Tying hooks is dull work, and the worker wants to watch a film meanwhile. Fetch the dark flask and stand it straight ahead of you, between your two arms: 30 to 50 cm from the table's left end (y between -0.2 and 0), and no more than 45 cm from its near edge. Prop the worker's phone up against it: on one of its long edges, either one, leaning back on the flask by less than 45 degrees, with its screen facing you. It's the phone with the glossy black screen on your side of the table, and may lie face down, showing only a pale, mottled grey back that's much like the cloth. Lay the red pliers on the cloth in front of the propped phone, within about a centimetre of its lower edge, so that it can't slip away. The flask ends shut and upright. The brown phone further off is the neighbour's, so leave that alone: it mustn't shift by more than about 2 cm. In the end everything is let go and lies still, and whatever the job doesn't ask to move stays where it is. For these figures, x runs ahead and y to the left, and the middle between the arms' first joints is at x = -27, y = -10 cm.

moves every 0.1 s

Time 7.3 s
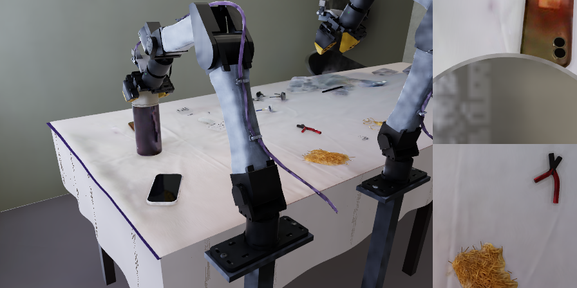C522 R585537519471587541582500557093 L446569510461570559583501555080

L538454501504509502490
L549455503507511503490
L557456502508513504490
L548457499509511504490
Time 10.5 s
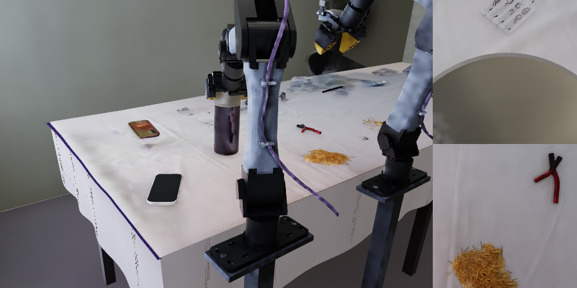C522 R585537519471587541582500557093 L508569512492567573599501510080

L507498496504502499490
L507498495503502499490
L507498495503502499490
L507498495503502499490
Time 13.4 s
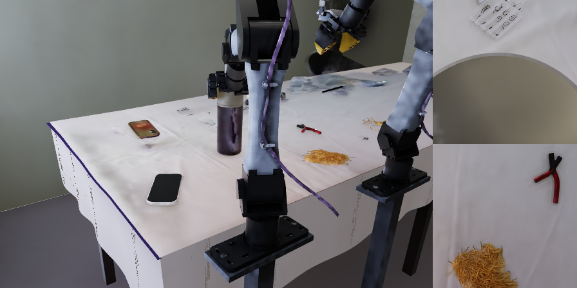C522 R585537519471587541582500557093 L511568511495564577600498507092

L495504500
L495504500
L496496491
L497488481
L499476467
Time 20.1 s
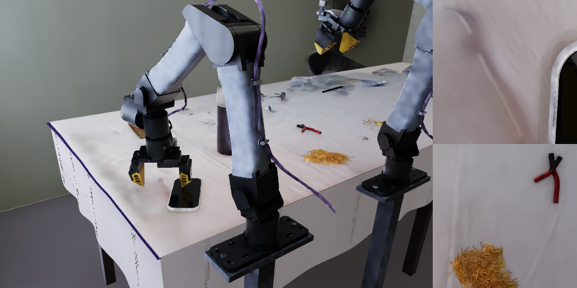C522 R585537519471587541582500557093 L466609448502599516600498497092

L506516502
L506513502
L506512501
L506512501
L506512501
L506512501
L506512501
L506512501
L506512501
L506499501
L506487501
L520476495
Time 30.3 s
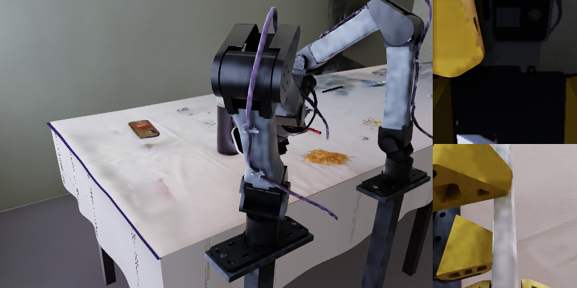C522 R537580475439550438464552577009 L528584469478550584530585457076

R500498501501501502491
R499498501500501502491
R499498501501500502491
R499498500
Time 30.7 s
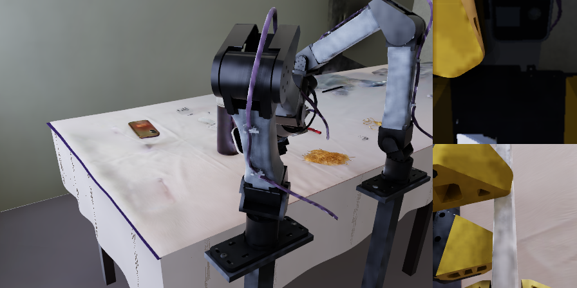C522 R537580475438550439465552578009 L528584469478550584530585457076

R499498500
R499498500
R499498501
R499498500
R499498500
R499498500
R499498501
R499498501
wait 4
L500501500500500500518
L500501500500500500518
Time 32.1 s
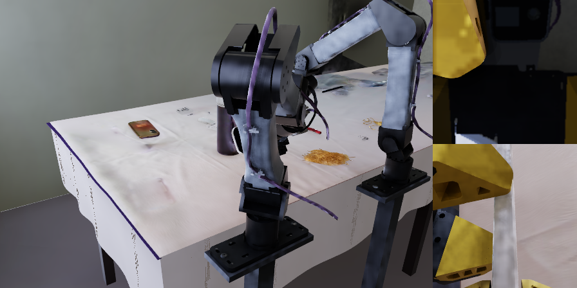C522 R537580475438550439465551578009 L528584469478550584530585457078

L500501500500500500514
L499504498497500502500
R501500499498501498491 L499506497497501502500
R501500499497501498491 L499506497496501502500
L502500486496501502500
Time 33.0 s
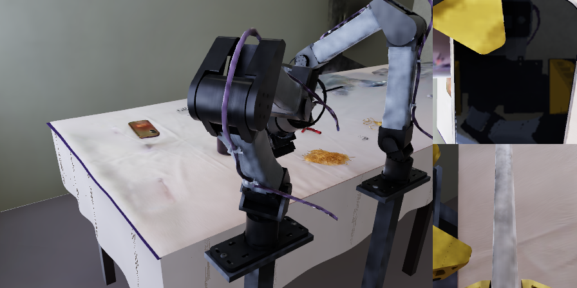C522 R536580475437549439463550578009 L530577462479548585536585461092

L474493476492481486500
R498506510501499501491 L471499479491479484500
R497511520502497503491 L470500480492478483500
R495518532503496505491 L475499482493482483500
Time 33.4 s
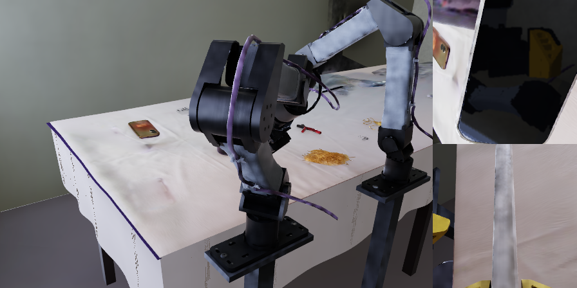C522 R535580478437548440462548579009 L522574458469556577556576467092

R496526539504495506491 L481498483494485483500
R498529538504494506491 L485498485495487484500
R498527535504493507491 L487498486495488484500
R498526534504493507491 L487498486495488484500
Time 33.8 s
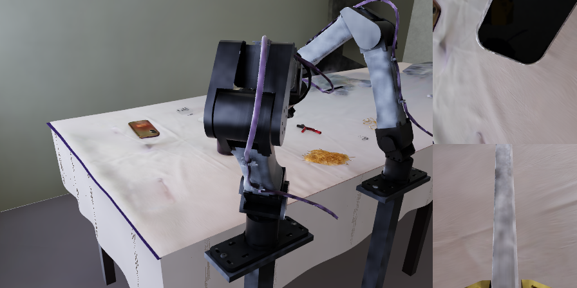C522 R532587493435547440456540580009 L516573455465562570571567476092

R499524530503493507491 L488497486495489484500
R500525523501494505491 L487496485495488482500
R500525517499495503491 L485497484495486481500
R500526511498496500491 L484496483494485479500
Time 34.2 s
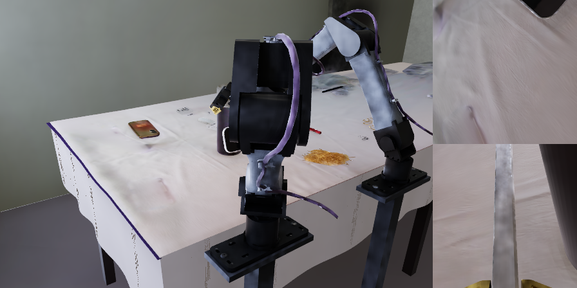C522 R530593503434546440450532580009 L509570452463568563583555489092

R499526508497497498491 L486497483494485478500
R501524503496498497491 L487498483493485477500
R503523501495499497491 L489500483493486477500
R505522499495499497491 L489501483493486476500
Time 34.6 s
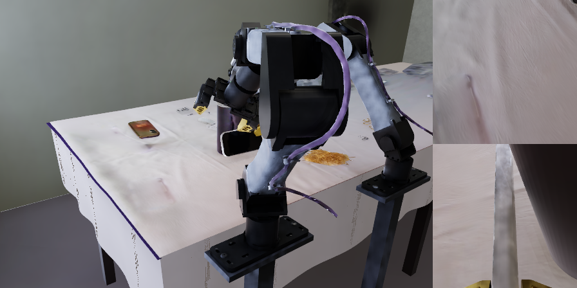C522 R529597505435545439448532579009 L500567449464576554592539507092

R504521499496499497491 L490500483494486476500
R504517499496500497491 L492498483495486476500
R504514499497500498491 L495497484496487477500
R504513499497500498491 L501499487496492480500
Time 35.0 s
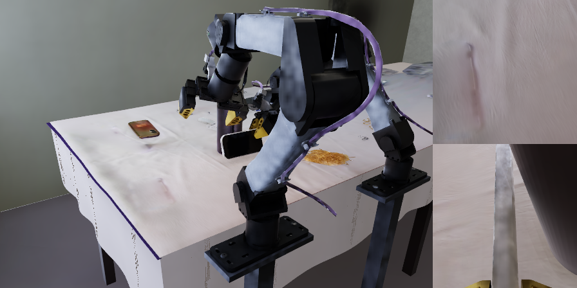C522 R529599505435545439448533579009 L494565446468583546594524523092

R504512499497500498491 L503501489496494482500
R504512499497500498491 L505501490496495483500
R504512499497500498491 L504500490497495485500
R504512499497500498491 L504499491498495486500
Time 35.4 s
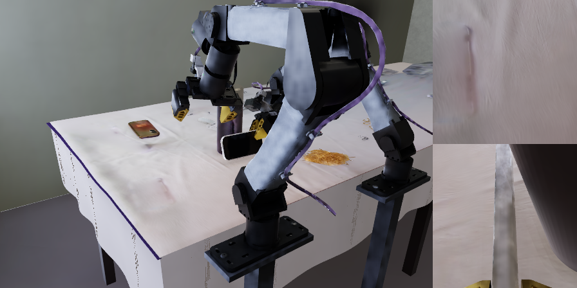C522 R529600505435545438448534579009 L491565444474587541594513532092

R503509499 L506499492498497488500
R502504499 L505499492498497488500
R502504498 L504499493498496488500
R502504498 L504499492498496488500
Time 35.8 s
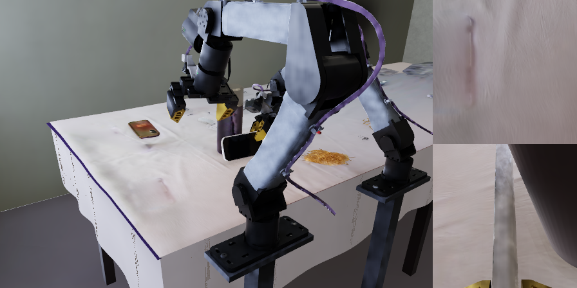C522 R529601505435544438449535578009 L489564443477589539592507538092

R502504498 L507500494499498490500
R502503498 L510500495499500491500
R502504498 L511500495499501493500
R502503498 L510500496499501493500
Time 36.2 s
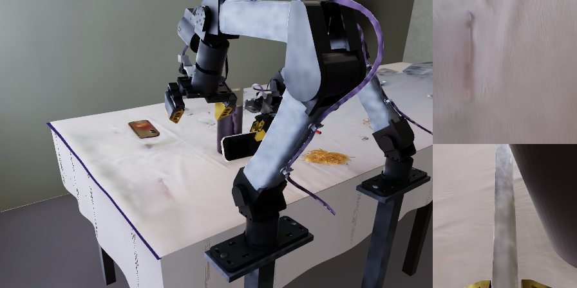C522 R529601505435544438448534578009 L488564442479590537591504541092

R502503498 L509500496499501494500
R502503498 L509500496499502494500
R502503498 L508500497500501495500
R502503499 L506501497500501496500
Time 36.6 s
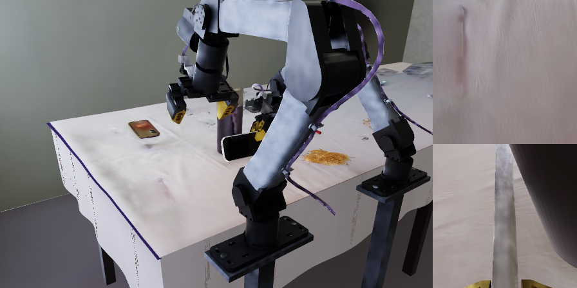C522 R529601505435543438448534578009 L490564441483591537592501540092

R502503499 L504501498
R502503499
R502503499
R502503499
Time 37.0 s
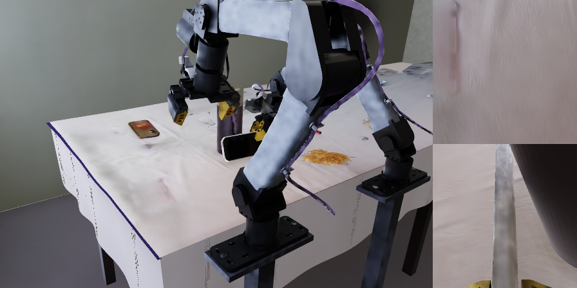C522 R529601505435543438448534578009 L491564441485592537592499540092

R502503499
R502503499
R502503499
R502503499
R501503499
R501503499500499498523
R502503499500499498523
R501502499500500499517
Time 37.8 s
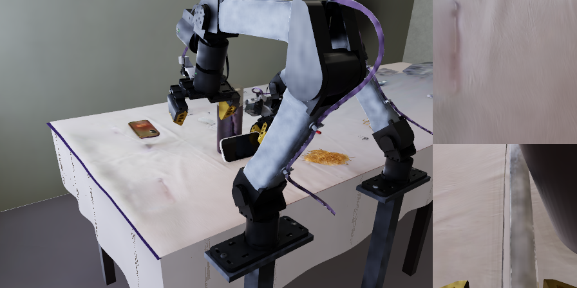C522 R530604504437544436449538577031 L491564441485592537592499540092

R498494502
R497491502503500503500
R497491502502500503500
R505486511502500503500
R513480520502500503500
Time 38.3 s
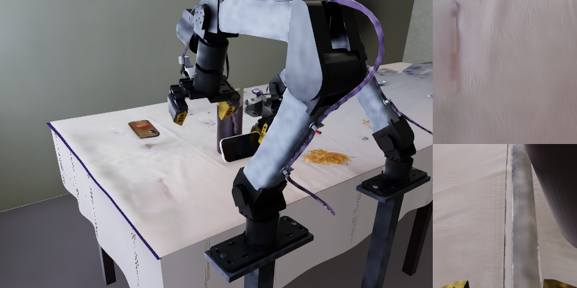C522 R531603505437544436448538577031 L491564441485592537592499540092

R523475530502503501500
R532476535502505498500
R539484533501513489500
R540488532501521483500
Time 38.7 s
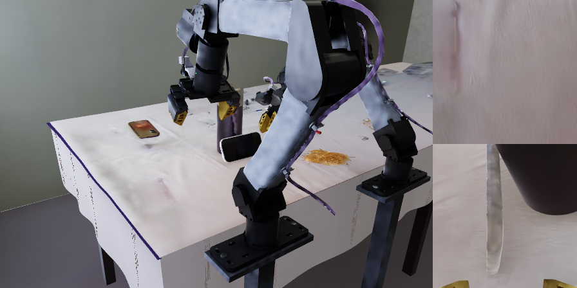C522 R540598516433548443458538582031 L491564441485592537592499540092

R543487536503531476500
R544483545507538472500
R545484556510543470500
R547489561510546469500
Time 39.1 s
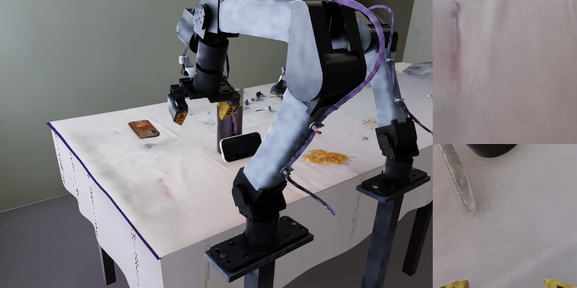C522 R555593527434568469499541591031 L491564441485592537592499540092

R549494562508548467500
R551496562508550467500
R552493562509549467500
R553487565511549467500
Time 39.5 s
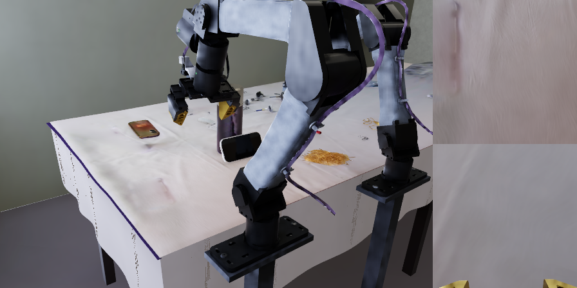C522 R570594540454589495550531581031 L491564441485592537592499540092

R549482563513544471500
R545481557513540474500
R537487542510532480500
R530493532507525484500
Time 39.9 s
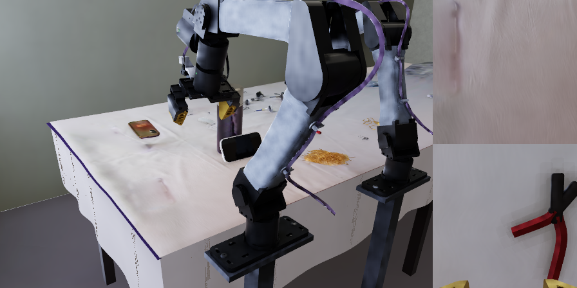C522 R580589553476596515577509563031 L491564441485592537592499540092

R521499521504517490500
R515502516503511493500
R510502513503508496500
R507501513503506497500
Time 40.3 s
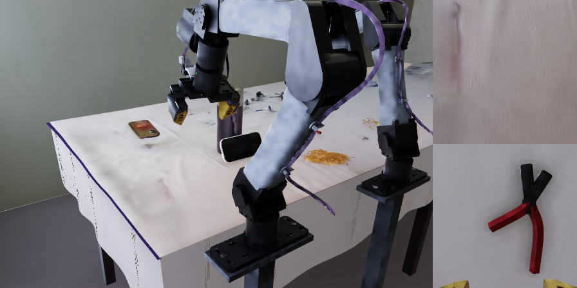C522 R583588555485597518584503555031 L491564441485591538592499540092

R506501513503505498500
R505501513504504498500
R504500512503503498500
R502499509503502499500
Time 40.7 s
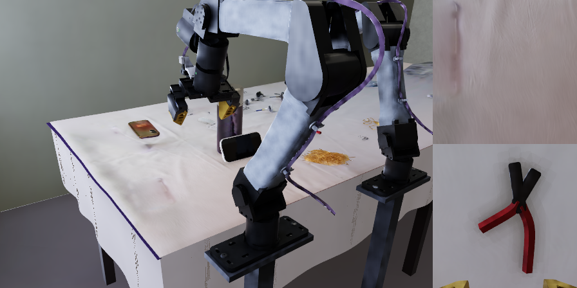C522 R585589557487598518585501552031 L491564441485591538592499540092

R500498508503501500500
R500499504
R499498504
R499499503
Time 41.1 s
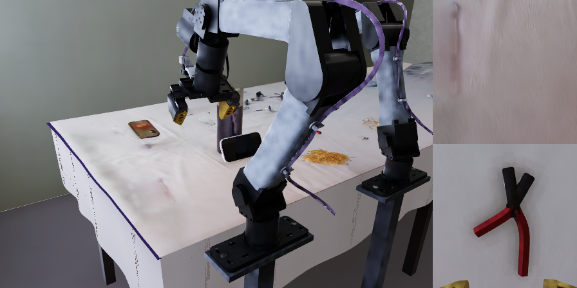C522 R585589557488597519586501551031 L491564441485591538592499540092

R499499502
hold
hold
hold
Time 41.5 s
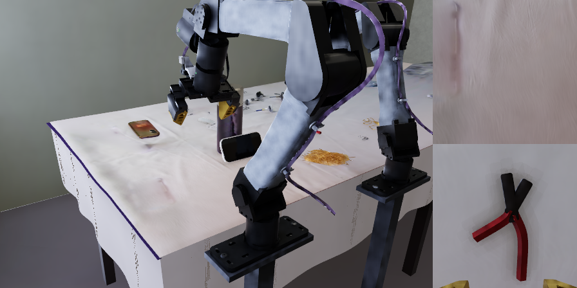C522 R585589558488597521586500551031 L491564441485591538592499540092

hold
hold
R504512499
R508524498
R512537498
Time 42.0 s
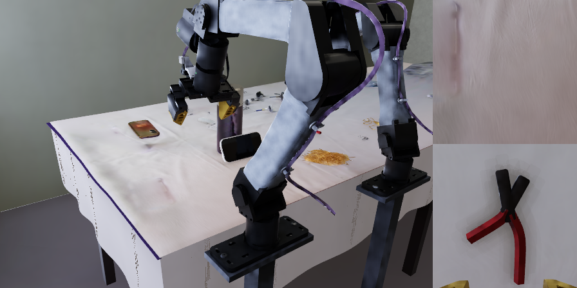C522 R587593558488597520587500550031 L491564441485591538592499540092

R511539500
R508534504
R503526505502498501500
R500524504
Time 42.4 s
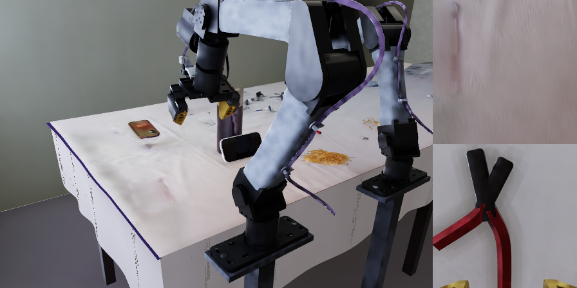C522 R590602558489597521587500549031 L491564441485591538592499540092

R498523502
R498523501
R498522499
R498520499
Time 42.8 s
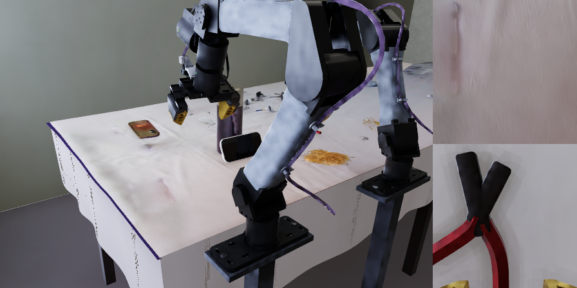C522 R590607558488597522587499549031 L491564441485591538592499540092

R498515498
R498514498
R499515497
R499518496498498500500
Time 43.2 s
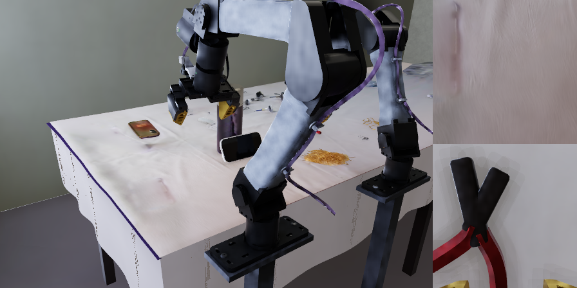C522 R590608559488597523587499549031 L491564441485591538592499540092

R499518495497498500500
R499515495498498500500
R499511496498498500500
R499509496498498500500
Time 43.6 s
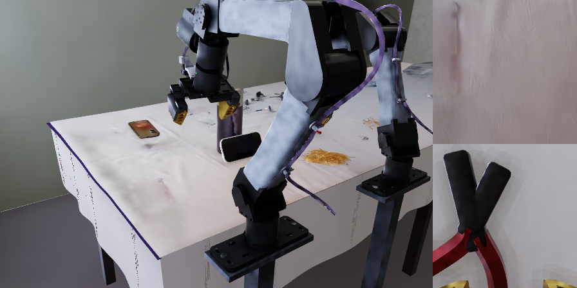C522 R590611559488597523587499549031 L491564441485591538592499540092

R499508496498498500500
R499508496498498500500
R499507496498498500500
R499506496
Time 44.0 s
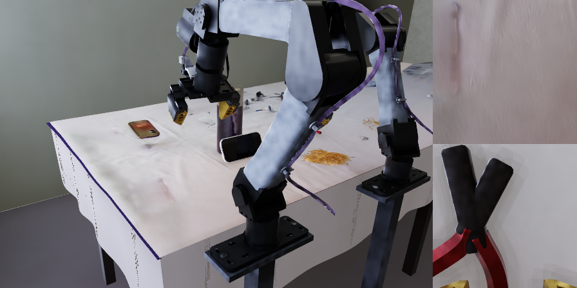C522 R590612558489597522587499550031 L491564441485591538592499540092

R498503497
R498501498
hold
hold
hold
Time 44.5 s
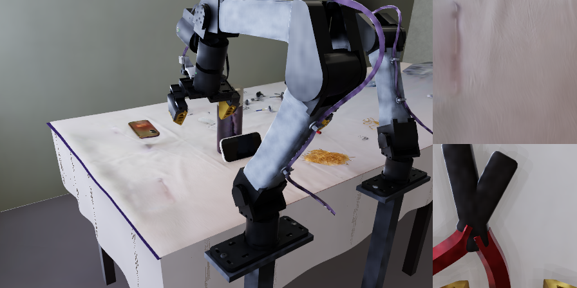C522 R590613558488597521586499550031 L491564441485591538592499540092

R499500500500500500469
R499500500500500500469
R499500500500500500488
R500500500500500500490
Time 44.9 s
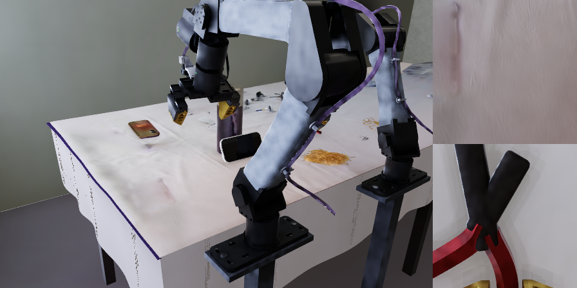C522 R590613558488597521586500551010 L491564441485591538592499540092

R501500500500500500490
R501500500500500500490
R500488500
R500476500
R495470488499504499490
R489463477499508499490
R490462477500509499490
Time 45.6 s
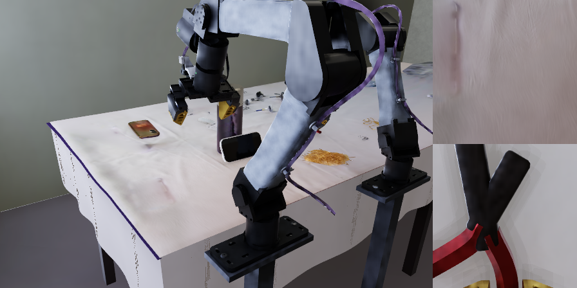C522 R589612556488598518587502549010 L491564441485591538592499540092

R487465469500511499490
R489474463499515498490
R490483455497517497490
R494484467498514498490
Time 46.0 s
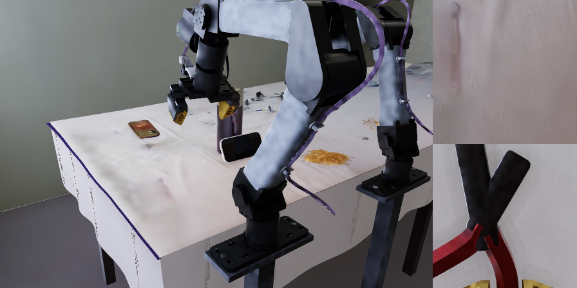C522 R582607543490598516591502541010 L491564441485591538592499540092

R494482470500515498490
R494481470501517498490
R491482463500519497490
R492482474501514498490
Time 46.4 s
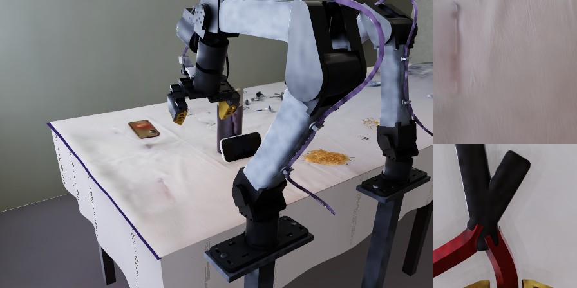C522 R577607533493599514595502531010 L491564441485591538592499540092

R492483473501515498490
R493485469501517497490
R492485461500519497490
R493484471501515498490
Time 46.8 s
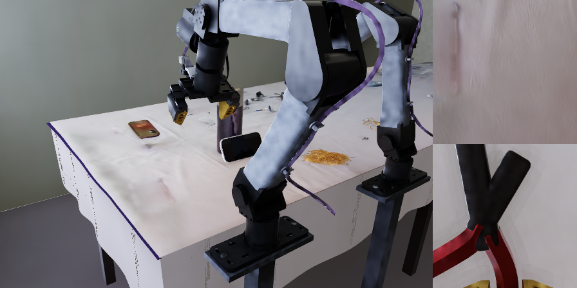C522 R573607524496599512598502521010 L491564441485591538592499540092

R493484473502517498490
R492486472502519497490
R489487465502520496490
R493486473502515497490
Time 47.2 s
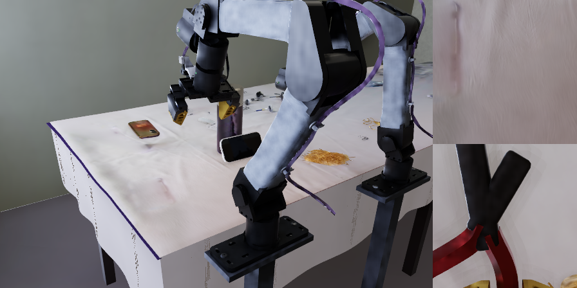C522 R565606513498599511600501509010 L491564441485591538592499540092

R493486475503517497490
R491486475504519497490
R486486470504521496490
R491486477504516497490
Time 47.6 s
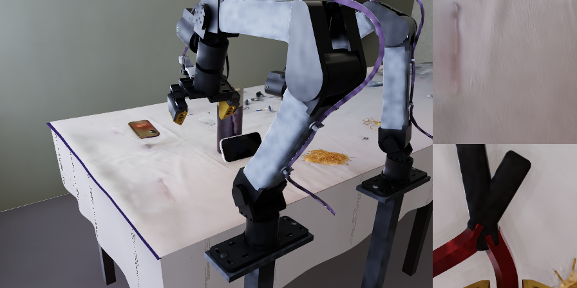C522 R559606505500599512600500499010 L491564441485591538592499540092

R490486481505518497490
R486486483506520497490
R478486479507521496490
R484488484505516497490
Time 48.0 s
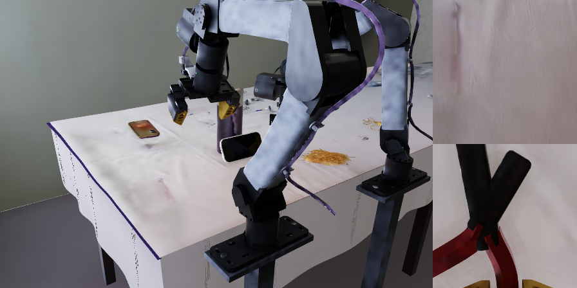C522 R550605496501599514599501486010 L491564441485591538592499540092

R486491486506518496490
R487491485506519495490
R479490483507520494490
R485490485506515495490
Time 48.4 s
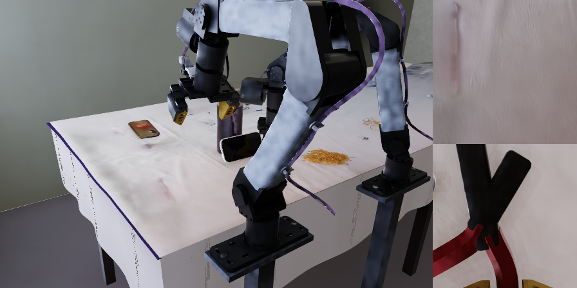C522 R541606489504599516596500473010 L491564441485591538592499540092

R491490489506515495490
R496490492506515494490
R495490493507514494490
R495490492506512494490
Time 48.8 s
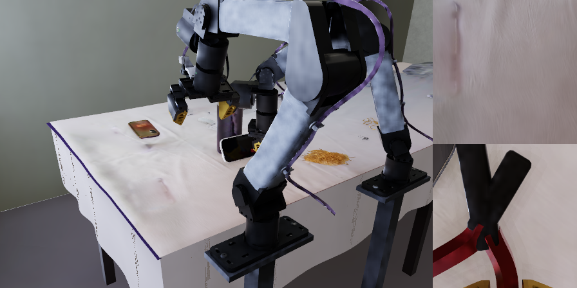C522 R535606484506598517593501463010 L491564441485591538592499540092

R499490493506510494490
R503490498506509494490
R505490500506508494490
R505490500505506494490
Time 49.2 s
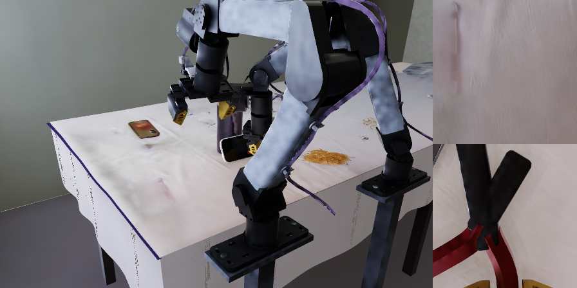C522 R532606482508598518590500457010 L491564441485591538592499540092

R504490500505506494490
R503490499505505494490
R503490499505505494490
R506490501505504494490
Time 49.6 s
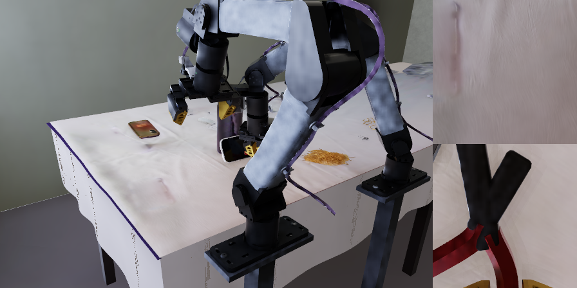C522 R530606480509598518589500454010 L491564441485591538592499540092

R509490503505503494490
R511490504505503494490
R511490504505502494490
R510490504505502495490
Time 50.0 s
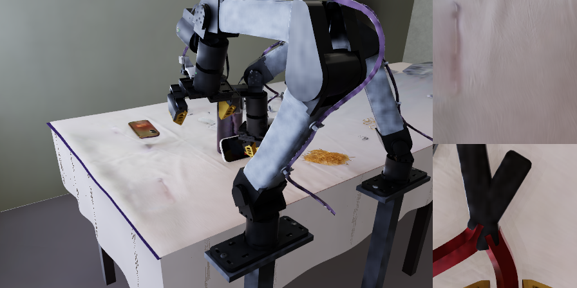C522 R530606480510598519588500453010 L491564441485591538592499540092

R510490504505501495490
R509491504504501495490
R508493503502501496490
R507495502501501497490
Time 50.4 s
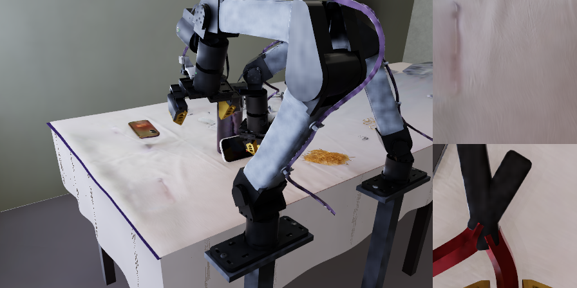C522 R531604481513597522588499452010 L491564441485591538592499540092

R505498500
R503499500
hold
hold
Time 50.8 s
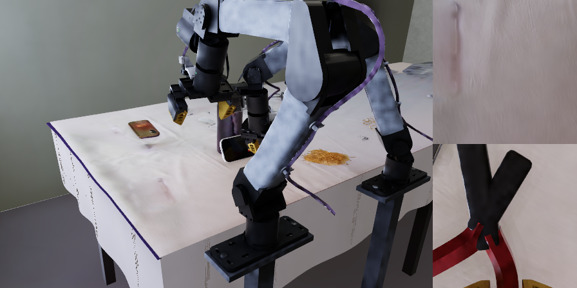C522 R532604481515596522587497451010 L491564441485591538592499540092

hold
R496506503
R494512506
R494514507
R492517507500500501490
R490516508
R490516508
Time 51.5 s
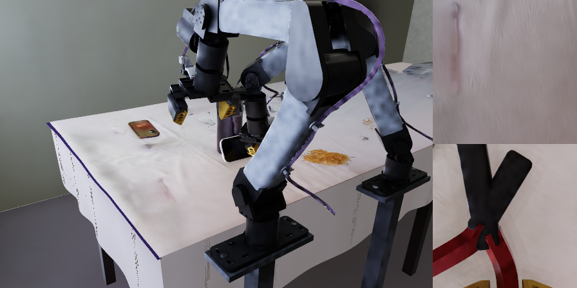C522 R532607482517596522587495451010 L491564441485591538592499540092

R489515508500500503490
R490512507500500503490
R491513507500500503490
R491513506500500503490
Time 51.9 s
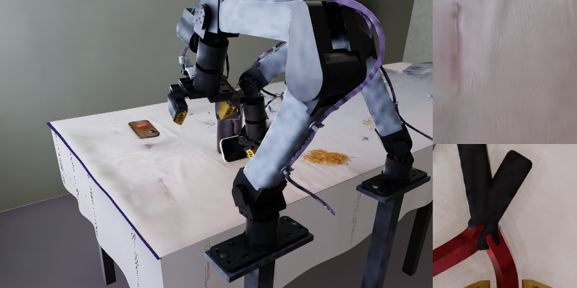C522 R532609482517596522587496450010 L491564441485591538592499540092

R492514505500500503490
R493512505
R494510504
R495509504
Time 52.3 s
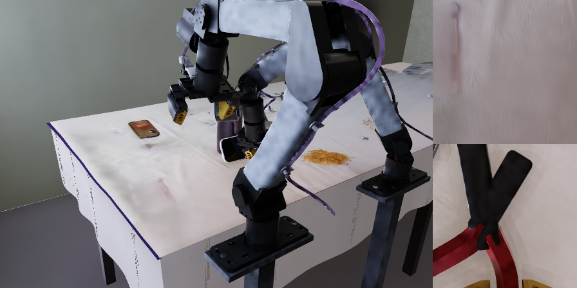C522 R531610483516596522587496450010 L491564441485591538592499540092

R496509504
R496509504
R496509504
R497508503
R499506502
